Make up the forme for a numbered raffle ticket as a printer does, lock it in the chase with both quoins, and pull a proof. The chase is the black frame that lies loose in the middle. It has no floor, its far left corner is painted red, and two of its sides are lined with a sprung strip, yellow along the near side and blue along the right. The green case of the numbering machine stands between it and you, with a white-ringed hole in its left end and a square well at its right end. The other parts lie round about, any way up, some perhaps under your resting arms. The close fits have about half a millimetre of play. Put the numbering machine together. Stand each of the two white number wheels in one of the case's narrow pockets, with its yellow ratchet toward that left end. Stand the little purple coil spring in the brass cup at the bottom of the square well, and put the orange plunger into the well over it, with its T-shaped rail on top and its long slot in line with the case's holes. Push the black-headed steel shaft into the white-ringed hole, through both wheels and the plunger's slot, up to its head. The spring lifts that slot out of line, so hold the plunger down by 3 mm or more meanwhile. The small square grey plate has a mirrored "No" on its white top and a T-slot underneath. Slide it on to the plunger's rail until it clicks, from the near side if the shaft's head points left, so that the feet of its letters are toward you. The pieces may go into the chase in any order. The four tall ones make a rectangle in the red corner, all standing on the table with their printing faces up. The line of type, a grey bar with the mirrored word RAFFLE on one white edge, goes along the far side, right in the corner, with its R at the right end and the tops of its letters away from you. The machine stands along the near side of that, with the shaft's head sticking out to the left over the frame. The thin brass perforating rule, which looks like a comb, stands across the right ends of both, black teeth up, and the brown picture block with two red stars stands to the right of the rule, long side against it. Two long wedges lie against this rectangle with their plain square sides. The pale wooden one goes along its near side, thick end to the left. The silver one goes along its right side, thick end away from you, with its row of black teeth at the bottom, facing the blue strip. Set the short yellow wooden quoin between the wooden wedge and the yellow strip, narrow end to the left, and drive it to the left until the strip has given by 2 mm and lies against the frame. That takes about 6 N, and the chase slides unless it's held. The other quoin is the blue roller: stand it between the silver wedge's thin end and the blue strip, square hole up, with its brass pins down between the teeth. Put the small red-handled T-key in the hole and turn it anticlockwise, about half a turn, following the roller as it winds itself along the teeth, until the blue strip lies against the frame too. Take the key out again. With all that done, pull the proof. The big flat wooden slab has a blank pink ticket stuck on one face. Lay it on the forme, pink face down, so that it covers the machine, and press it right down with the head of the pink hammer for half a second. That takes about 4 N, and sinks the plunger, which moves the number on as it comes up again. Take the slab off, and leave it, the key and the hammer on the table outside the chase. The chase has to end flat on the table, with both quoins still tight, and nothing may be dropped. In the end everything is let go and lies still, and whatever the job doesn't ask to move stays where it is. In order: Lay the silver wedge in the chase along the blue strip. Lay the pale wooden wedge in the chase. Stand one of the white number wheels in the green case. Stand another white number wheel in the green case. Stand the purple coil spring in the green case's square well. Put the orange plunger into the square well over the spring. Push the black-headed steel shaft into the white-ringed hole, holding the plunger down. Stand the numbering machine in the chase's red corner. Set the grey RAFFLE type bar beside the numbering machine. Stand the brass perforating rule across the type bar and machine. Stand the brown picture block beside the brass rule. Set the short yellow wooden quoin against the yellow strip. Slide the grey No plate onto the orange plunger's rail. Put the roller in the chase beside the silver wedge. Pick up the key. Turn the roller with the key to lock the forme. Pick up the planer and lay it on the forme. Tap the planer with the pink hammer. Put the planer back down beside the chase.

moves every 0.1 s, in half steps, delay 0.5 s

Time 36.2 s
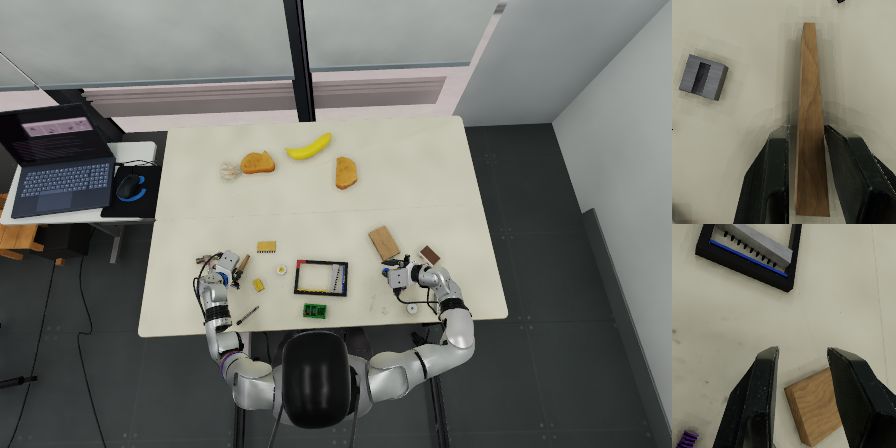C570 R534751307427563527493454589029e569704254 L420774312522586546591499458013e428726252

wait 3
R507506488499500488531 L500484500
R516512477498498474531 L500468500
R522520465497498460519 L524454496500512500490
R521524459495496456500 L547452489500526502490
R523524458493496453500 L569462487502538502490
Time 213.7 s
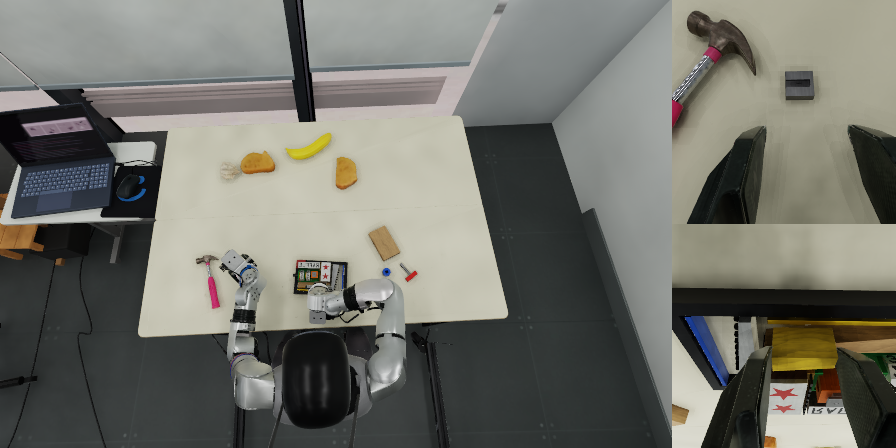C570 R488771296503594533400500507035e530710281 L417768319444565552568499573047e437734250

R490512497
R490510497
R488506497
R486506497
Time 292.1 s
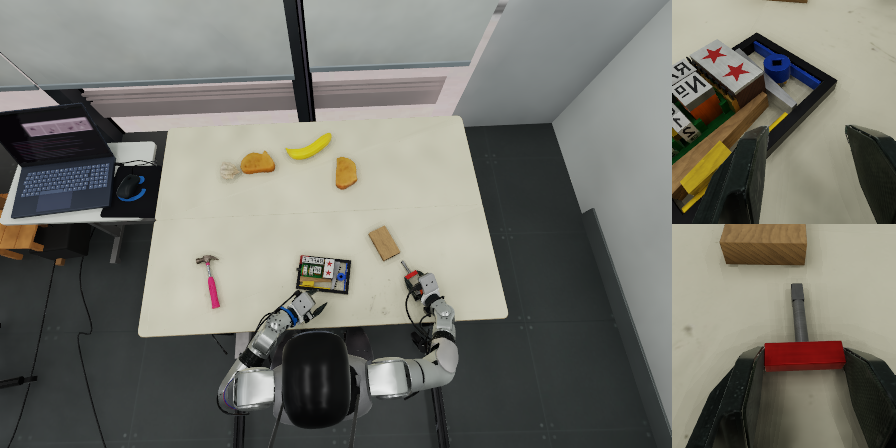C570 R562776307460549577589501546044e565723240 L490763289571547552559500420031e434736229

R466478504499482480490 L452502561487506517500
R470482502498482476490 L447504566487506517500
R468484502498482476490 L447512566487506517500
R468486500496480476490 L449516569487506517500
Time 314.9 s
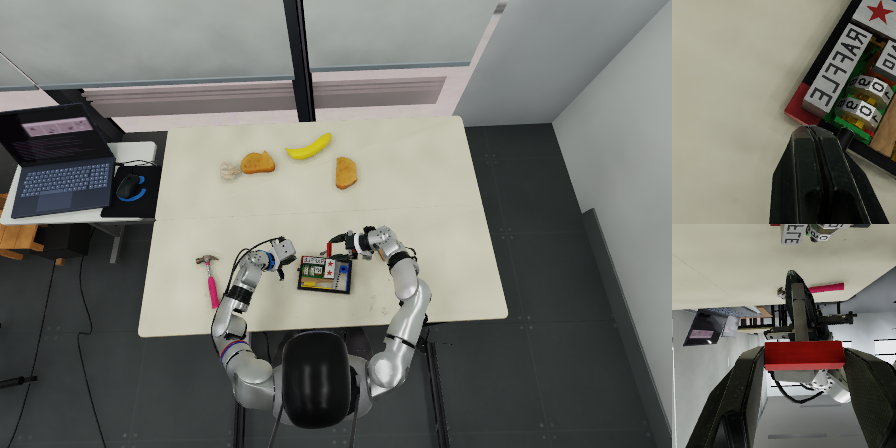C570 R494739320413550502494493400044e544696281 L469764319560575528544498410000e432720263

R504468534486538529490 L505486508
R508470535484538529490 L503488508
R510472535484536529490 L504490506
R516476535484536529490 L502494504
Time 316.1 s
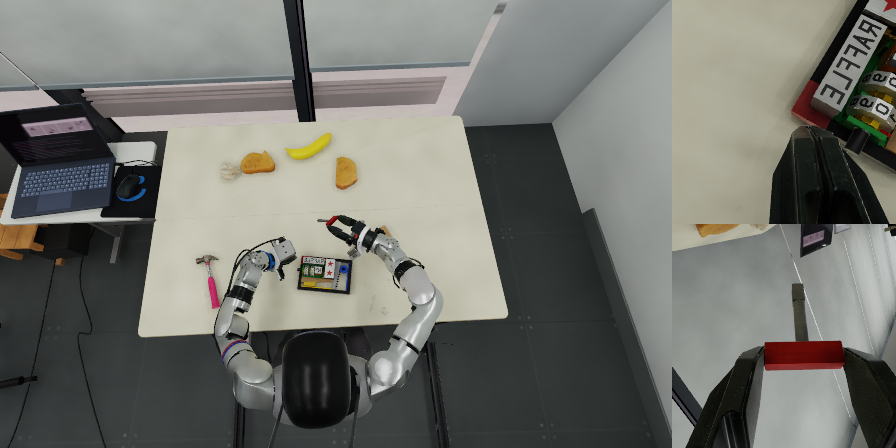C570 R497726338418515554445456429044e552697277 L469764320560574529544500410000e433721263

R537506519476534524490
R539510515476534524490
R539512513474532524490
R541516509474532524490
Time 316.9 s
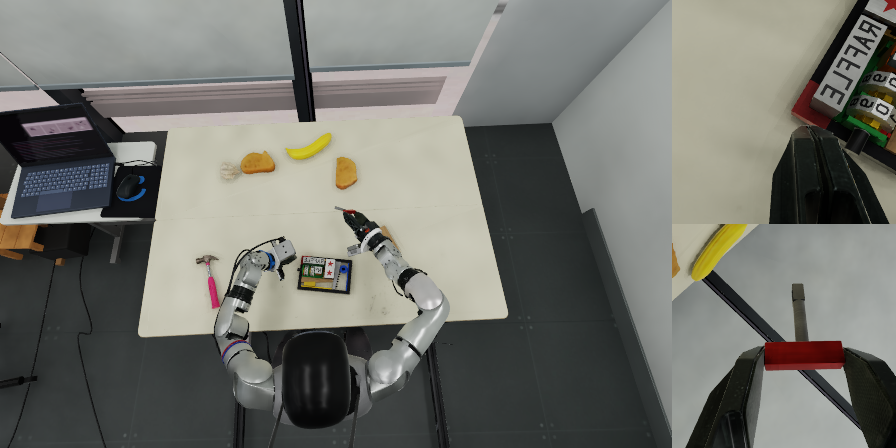C570 R511729345443516581439426472044e556699274 L469764320560574529544500410000e433721263

R537530493472528524490
R535532490470526526490
R531534488470526526490
R529536482470524528490
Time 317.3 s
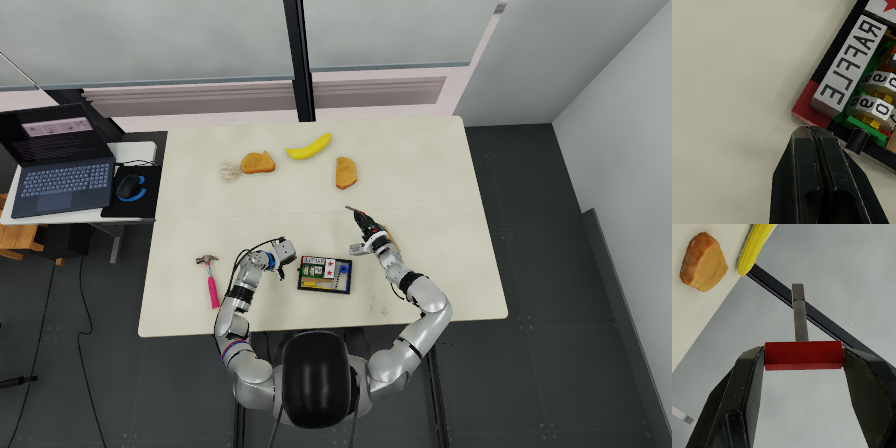C570 R519734346457524587446416497044e557700272 L469764320560574529544500410000e433721263

R525538480470524528490
R524538478470522528490
R522538475470522528490
R520538471470520530490
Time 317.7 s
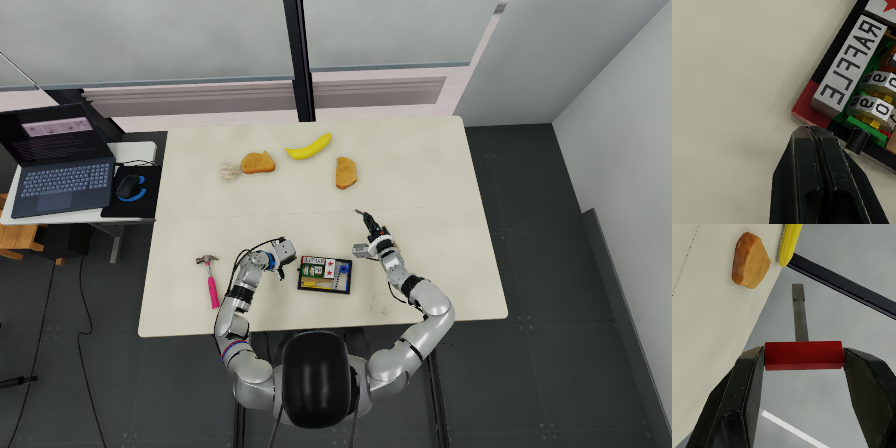C570 R526740345469534589460411520044e559701270 L469764320560574529544500410000e433721263

R516538469470520530490
R508538467470518532490
R506536466470518532490
R505534464470516534490e514514479
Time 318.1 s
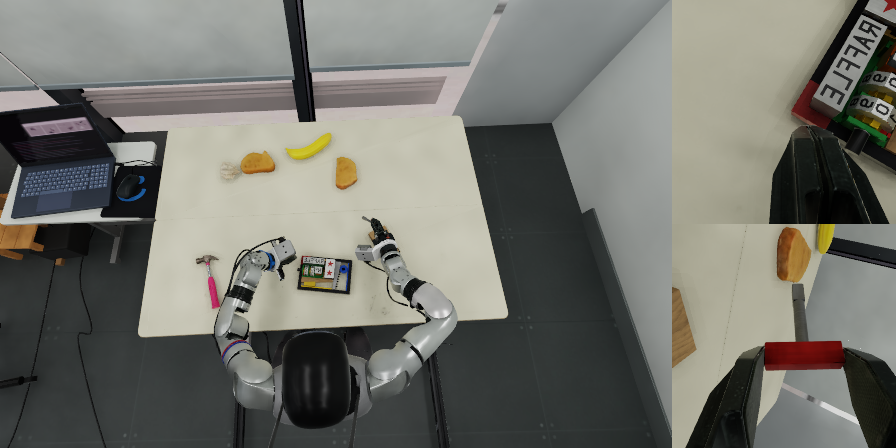C570 R531748341476546585478412542044e561702269 L469764320560574529544500410000e433721263

R501534462472516534490e514514477
R497526464473514536490
R494522468475514536490
R493524463475512538490
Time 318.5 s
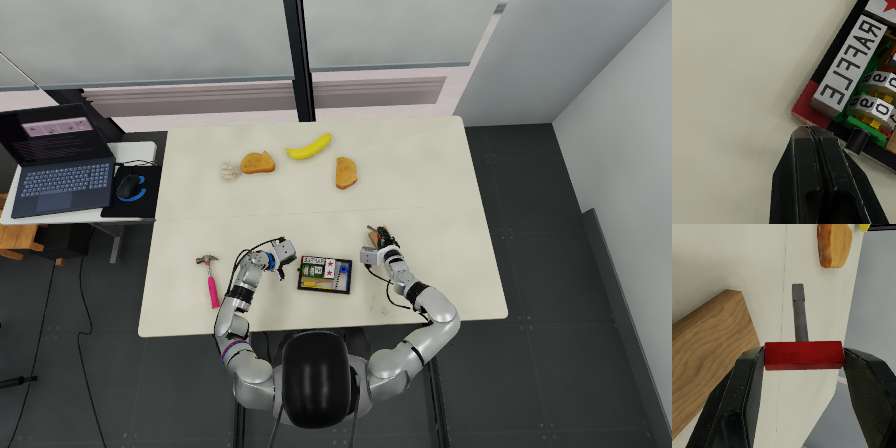C570 R535755335478558579499419559044e562703266 L469764320560574529544500410000e433721263

R493524463475512538490
R491518463475510540490
R489514463477510540490
R487510463479508543490
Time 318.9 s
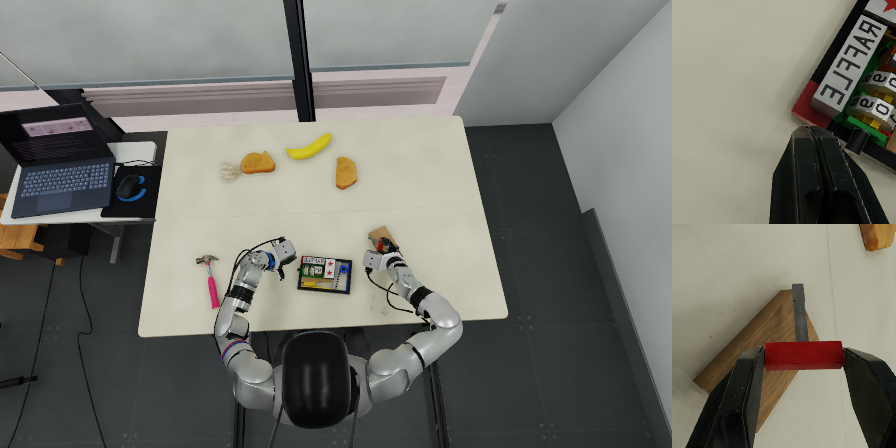C570 R536762328474567570521434572044e564705263 L469764320560574529544500410000e433721263

R484508465479508543490
R484502467483508545490
R484498469485506545490
R486492469487506547490
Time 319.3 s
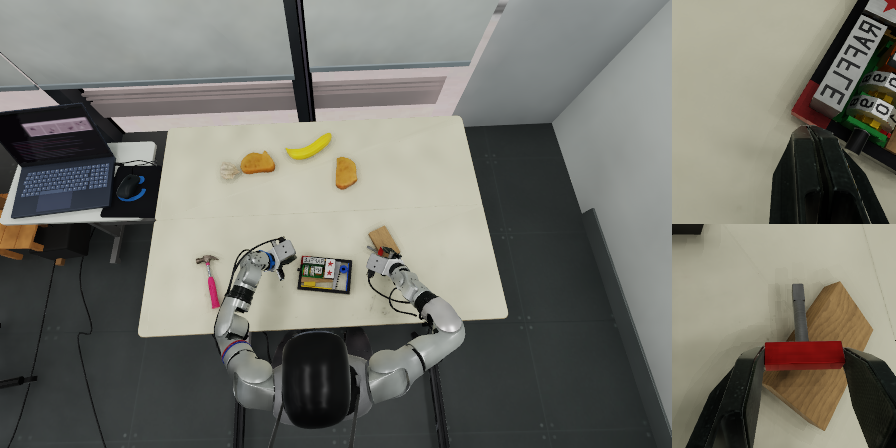C570 R535767322464571561540452578044e566707260 L469764320560574529544500410000e433721263

R486488471489504547490
R486492471491502549490
R488494473494502550490
R491506481497502536490
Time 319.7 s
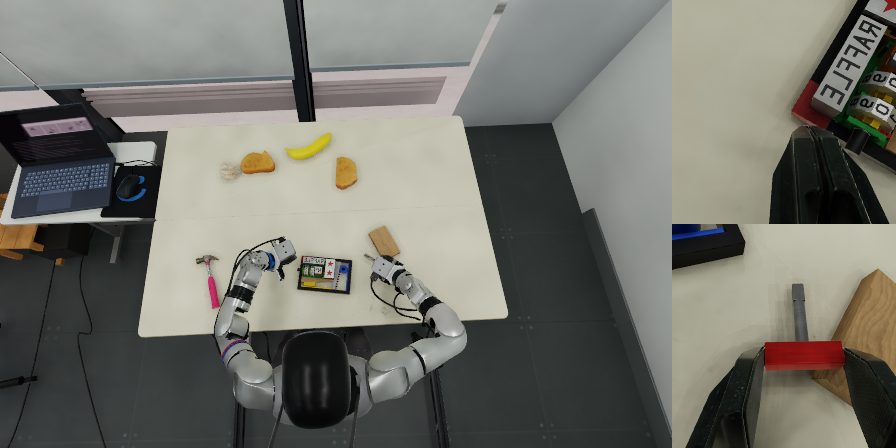C570 R533770315451568554554474580044e567708257 L469764320560574529544500410000e433721263

R497510492501502518490
R500510498502500506490
R498512494
R499514492
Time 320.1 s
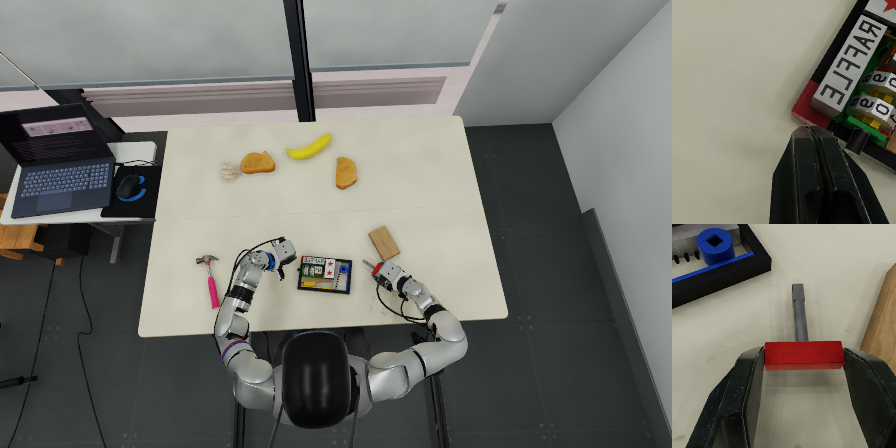C570 R532770310435556552561496579044e567712254 L469764320560574529544500410000e433721263

R499514492
R497516492
R497518490
R497518490
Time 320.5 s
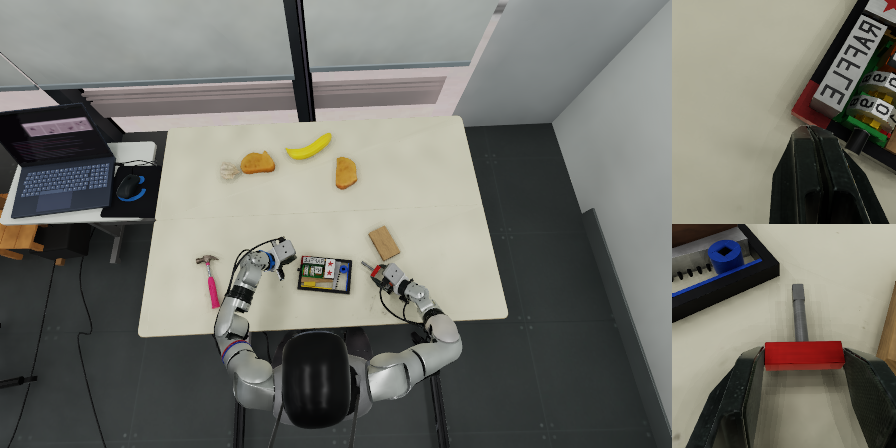C570 R532772310433551553562500579044e565716254 L469764320560574529544500410000e433721263

R499512490
R497506490
R499506488
R497506488
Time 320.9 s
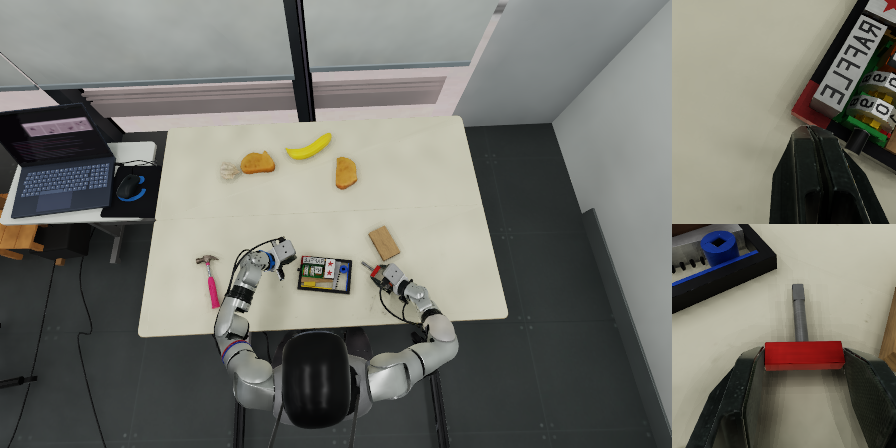C570 R532775310433551554563501578044e564718254 L469764320560574529544500410000e433721263

R497506488
R497506488
R499506488
R499504490
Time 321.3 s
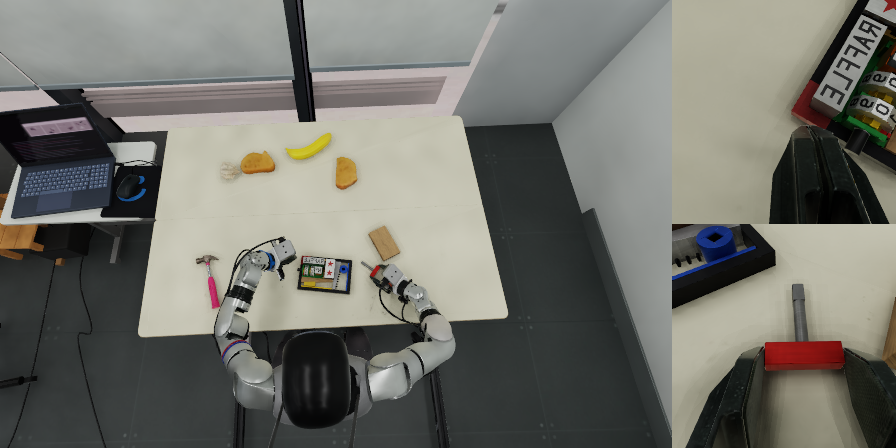C570 R531775311432550554563501578044e563719254 L469764320560574529544500410000e433721263

R499504492
R500504494
R502504498
R504504498
R504504498
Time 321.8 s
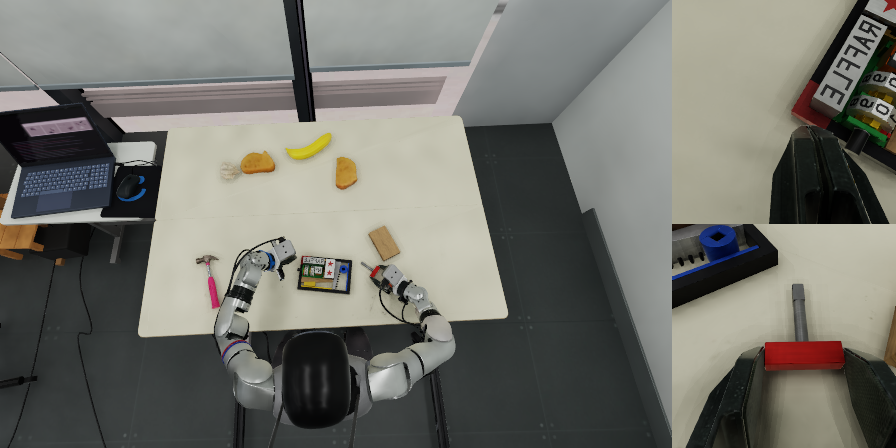C570 R531775310432550554562501578044e563719254 L469764320560574529544500410000e433721263

hold
hold
hold
R500502500500500500514
R500502500500500500509
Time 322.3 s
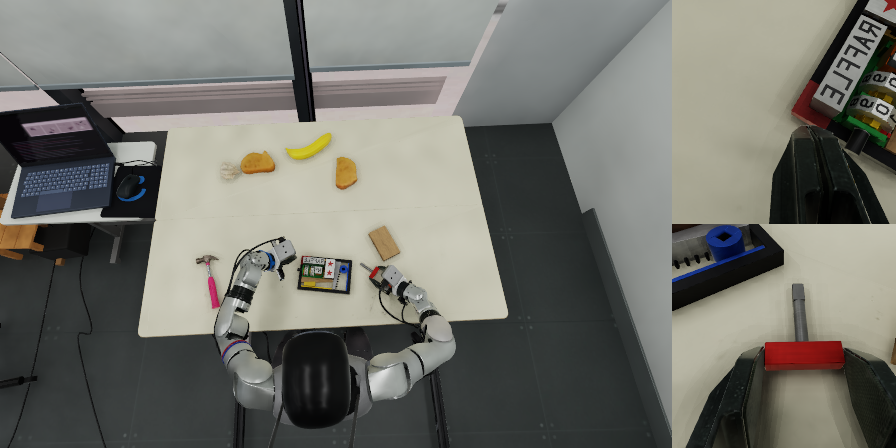C570 R531775309431550553561501579044e563719254 L469764320560574529544500410000e433721263

R498482502502500502505
R498466502
R509452521498512500530
R511442541498520500530
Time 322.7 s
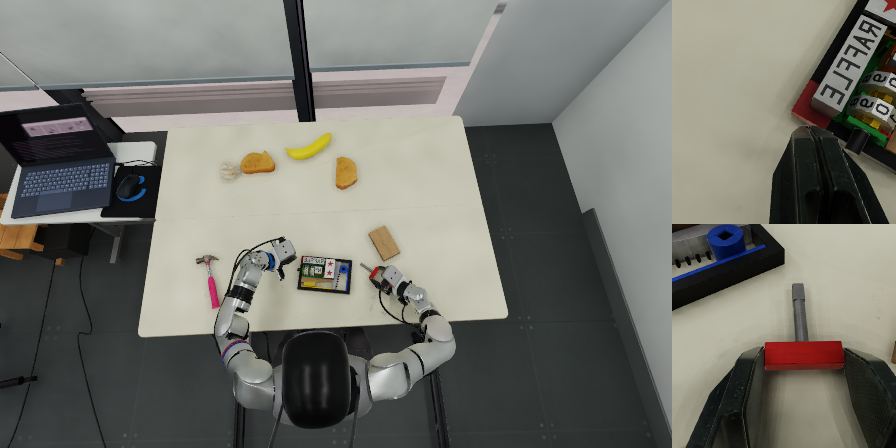C570 R531776309431551552561502579047e563719253 L469764320560574529544500410000e433721263

R524452564494534498518
R529464572494538496500
R520478556496528498500
R521480550498526498500
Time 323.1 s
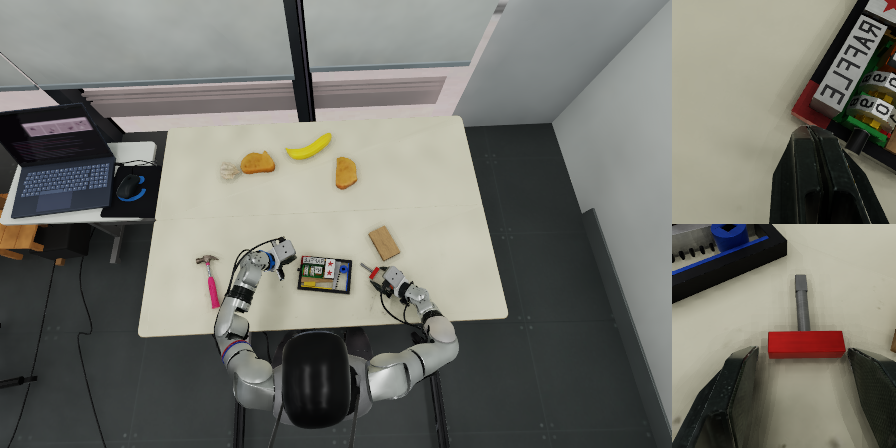C570 R533774308433553551562502579064e565716253 L469764320560574529544500410000e433721263

R521480548500524498500
R518478551500524498500
R515480545500520500500
R508480535502514502500
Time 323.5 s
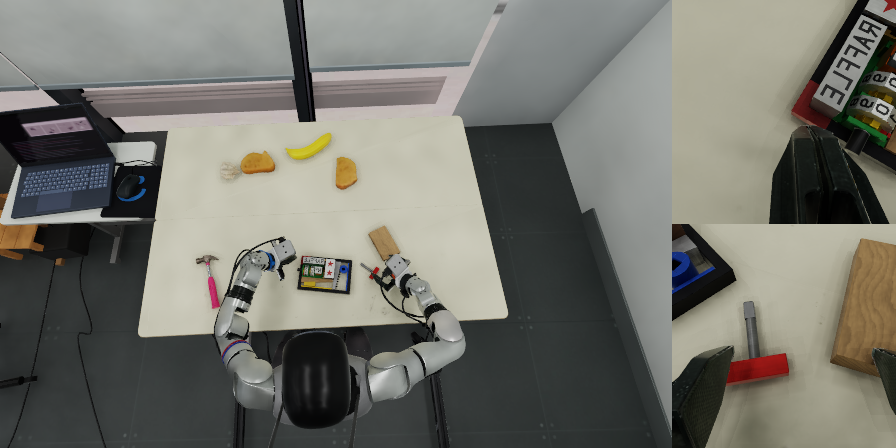C570 R537770317446560559575503566081e566712255 L469764320560574529544500410000e433721263

R506480530504512502500
R502478530506510502500
R502476532506510502500
R504476532506510502500
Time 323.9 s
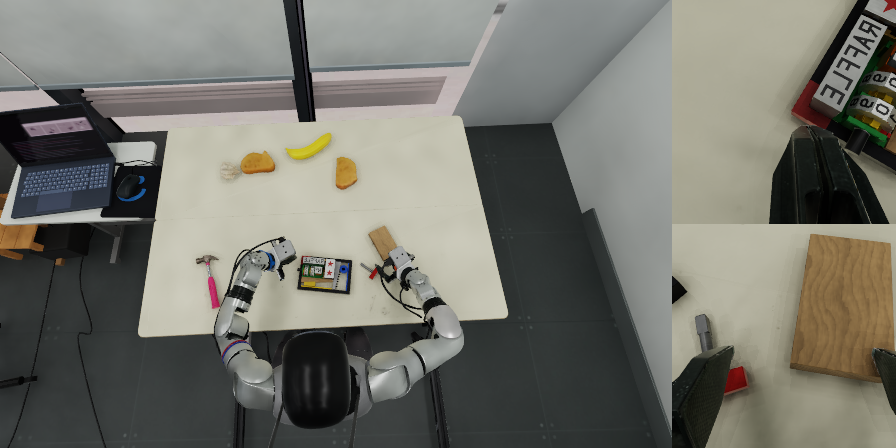C570 R541770322456564563583503556081e566711258 L469764320560574529544500410000e433721263

R504476534504510502500
R502476532506510502500
R500476528506508502500
R496478522508504503500
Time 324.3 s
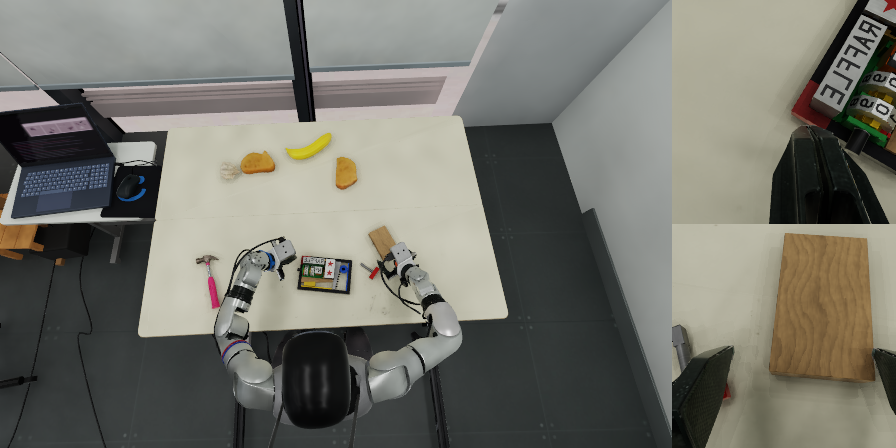C570 R543770324461566564586502551081e565711259 L469764320560574529544500410000e433721263

R493478520508502505500
R491478519508500505500
R491478519508500505500
R491476519508500505500
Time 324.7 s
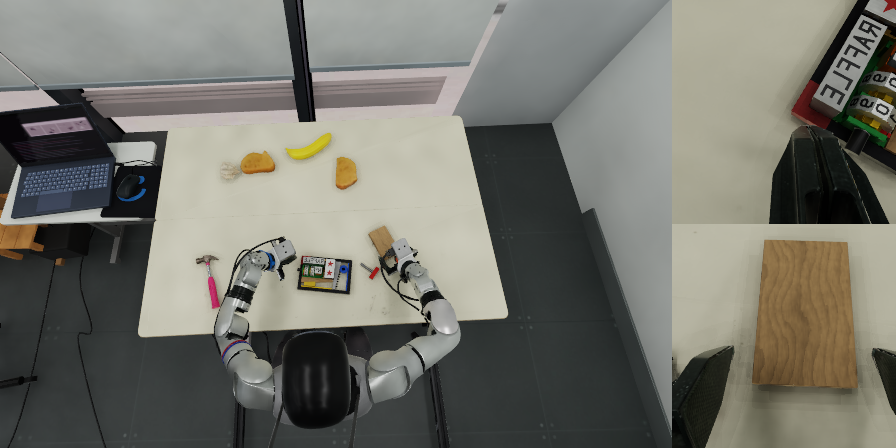C570 R545770327465568565589502546081e564711260 L469764320560574529544500410000e433721263

R493482514508502505500
R495488510
R498492506
hold
